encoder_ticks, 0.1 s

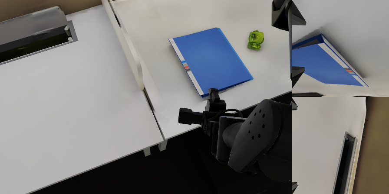R joints 53 -10 -25 -134 -8 24 30, 263 -338 154, 79 21 -58, 29 -96 3, 107. L joints 91 36 8 -116 101 2 -24, 5 309 79, 68 -33 -65, 58 -29 76, 70. Camera -236 635 853, 40 -12 -91, -35 -93 -3
2655,1930,1760,524,1952,2324,2384,107,3080,2452,2135,732,3192,2068,1772,70

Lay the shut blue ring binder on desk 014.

2655,1930,1760,524,1952,2324,2384,107,3135,2439,2166,709,3188,2073,1741,70
